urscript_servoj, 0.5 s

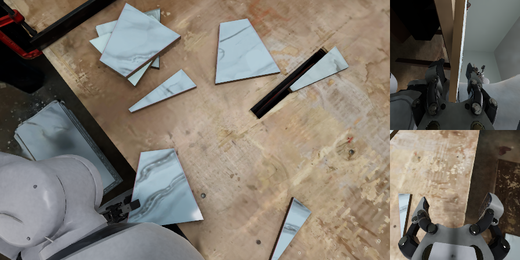R joints -79 -51 111 -126 -38 -5 79, 453 -343 164, 78 21 -59, 28 -96 2, 121. L joints -30 45 137 -111 33 -41 72, 31 184 9, 97 -16 -17, 16 -3 99, 47. Camera 180 129 753, 14 18 -97, 82 -57 2
servoj([-1.3815, -0.8913, 1.9404, -2.1990, -0.6667, -0.0828, 1.3724]) # right
rq_move(0) # right
servoj([-0.5204, 0.7891, 2.3988, -1.9336, 0.5788, -0.7186, 1.2624]) # left
rq_move(155) # left

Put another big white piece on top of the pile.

servoj([-0.5033, 0.8030, 2.3716, -1.9340, 0.5834, -0.7282, 1.2409]) # left
rq_move(255) # left
